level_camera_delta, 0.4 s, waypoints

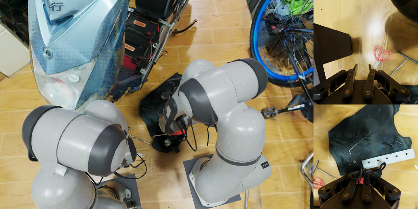R 99 1092 287, 0 100 -2, 99 0 17, 12. L -156 1080 30, 5 95 -32, -14 33 93, 40. Camera 1212, 0 95 31, 100 0 0

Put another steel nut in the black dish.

R494501377497518499488 L500500500500500500501
